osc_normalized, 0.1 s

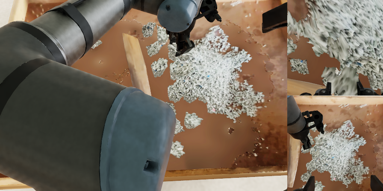R 380 -307 433, 49 0 -87, 1 -100 1, 88. L 560 -156 147, 0 0 -100, -93 -38 0, 39. Camera 67 6 767, 46 -6 -89, -7 -100 3

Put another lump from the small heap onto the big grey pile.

[0.000, 0.000, 0.000, 0.000, 0.000, 0.000, -1.00, -0.053, -0.102, -0.059, -0.001, -0.002, 0.019, 1.00]
